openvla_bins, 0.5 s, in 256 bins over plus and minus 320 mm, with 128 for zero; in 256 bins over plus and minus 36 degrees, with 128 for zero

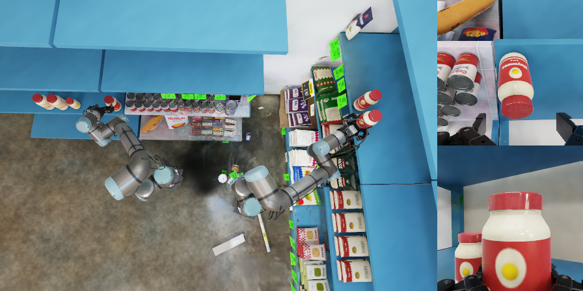R 773 -132 1220, 86 -49 15, 51 85 -16, 70. L -743 -263 1517, -5 -51 86, -100 0 -6, 87. Camera 1656, 5 -20 -98

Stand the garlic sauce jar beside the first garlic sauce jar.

127 129 127 128 128 128 87 128 128 128 128 128 128 254
